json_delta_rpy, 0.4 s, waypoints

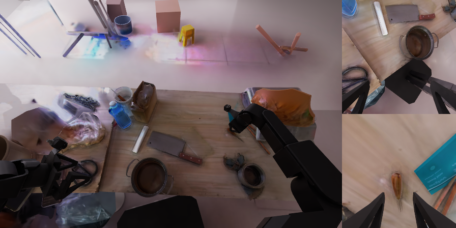R 554 -522 52, 2 3 -100, 46 -89 -2, 42. L 475 147 261, 6 -53 -84, -71 -62 34, 92. Base. Camera 354 -121 745, 46 -12 -88, -24 -97 1

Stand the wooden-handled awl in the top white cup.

{"right": {"position": {"x": -6.6, "y": -3.9, "z": -20.7}, "rotation": {"roll": -1.2, "pitch": 2.0, "yaw": 0.2}, "grip": 0.43}, "left": {"rotation": {"roll": 0.0, "pitch": 0.0, "yaw": 0.1}, "grip": 0.91}}
